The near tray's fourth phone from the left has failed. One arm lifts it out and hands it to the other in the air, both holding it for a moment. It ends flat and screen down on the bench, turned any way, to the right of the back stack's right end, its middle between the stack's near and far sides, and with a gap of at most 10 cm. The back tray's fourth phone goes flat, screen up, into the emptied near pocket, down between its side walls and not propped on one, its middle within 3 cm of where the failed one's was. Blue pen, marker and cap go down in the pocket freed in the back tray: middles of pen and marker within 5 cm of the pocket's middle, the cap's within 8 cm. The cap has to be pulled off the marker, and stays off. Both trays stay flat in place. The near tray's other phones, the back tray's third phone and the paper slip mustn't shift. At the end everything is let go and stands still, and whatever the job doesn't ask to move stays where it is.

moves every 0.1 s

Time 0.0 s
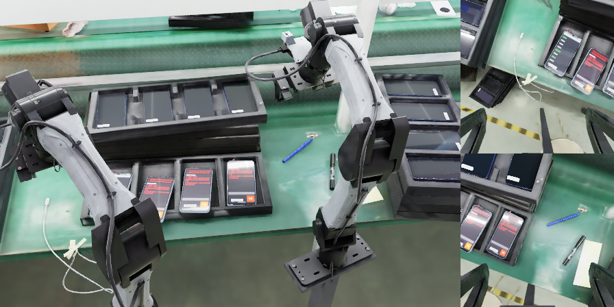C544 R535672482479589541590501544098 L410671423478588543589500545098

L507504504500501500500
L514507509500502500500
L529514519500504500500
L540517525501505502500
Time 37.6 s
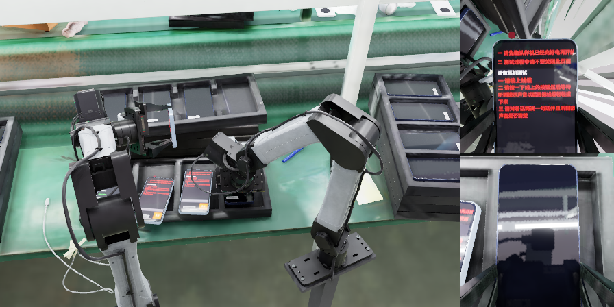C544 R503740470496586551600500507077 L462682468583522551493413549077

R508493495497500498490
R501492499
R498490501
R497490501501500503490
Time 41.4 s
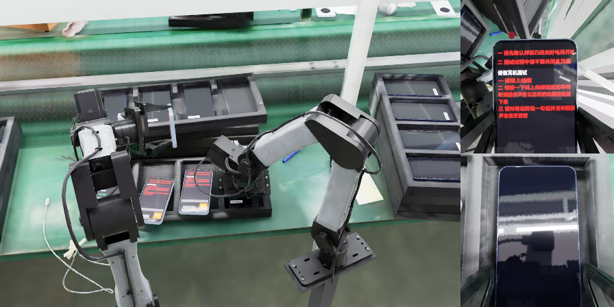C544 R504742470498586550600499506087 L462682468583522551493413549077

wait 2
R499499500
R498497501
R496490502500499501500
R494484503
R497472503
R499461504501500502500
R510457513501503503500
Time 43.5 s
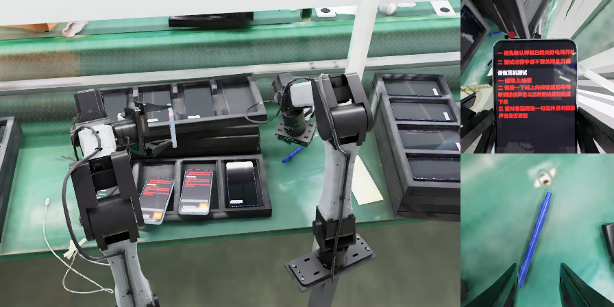C544 R546737508521592533589496455041 L462682468583522551493413549077

R495509518501503503500
R496501511502501503500
R496496509502500502500
R496495507
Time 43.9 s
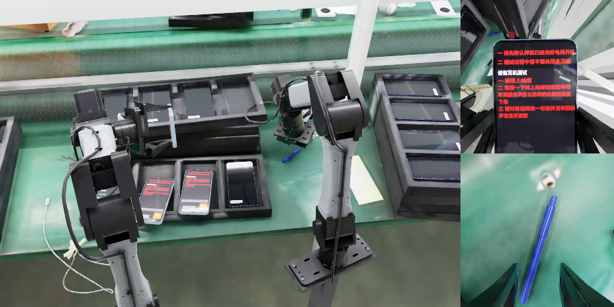C544 R546740510521592533588497453041 L462682468583522551493413549077

R496495507
R496495507
R496495507
R497496505
R498498501
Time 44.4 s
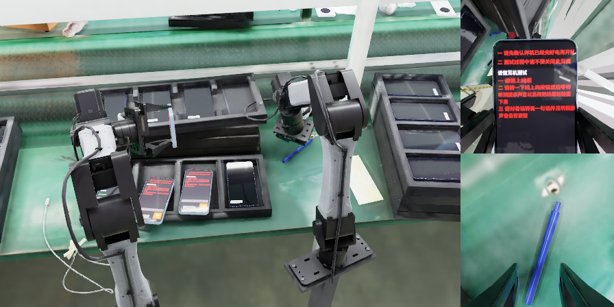C544 R545739512520592534588498453041 L462682468583522551493413549077

hold
hold
hold
hold
R501504498500500500494
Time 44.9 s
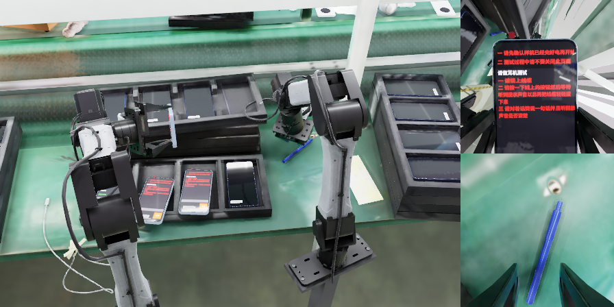C544 R544739512519592534589499453039 L462682468583522551493413549077

R503508498499500500494
R505516495499500500495
R507524493498501499500
R506527489497501499500
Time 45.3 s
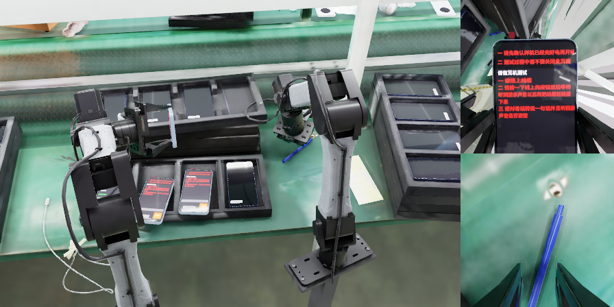C544 R545741513519592535588500453034 L462682468583522551493413549077

R505527488496500499500
R504521491
R503517494
R502513495499500499500
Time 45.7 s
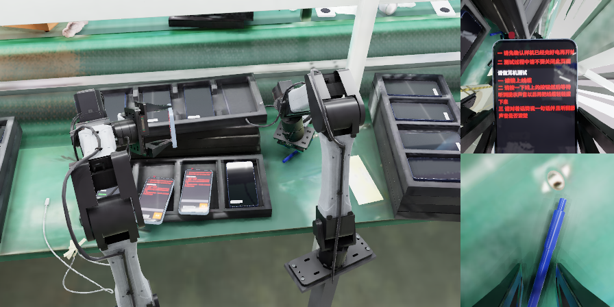C544 R546746513519592534588500452034 L462682468583522551493413549077

R502510495
R502508494
R502508493
R502508493
R502508493
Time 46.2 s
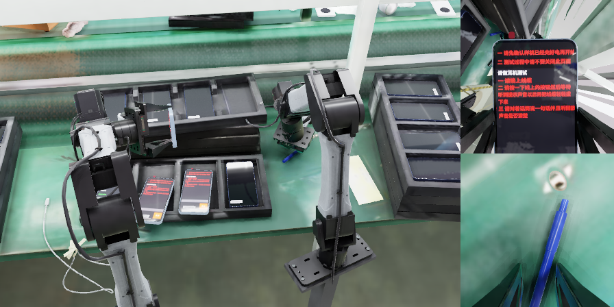C544 R546746513519592535588500452034 L462682468583522551493413549077

R502508493
R502507494
R502504496
R501502498
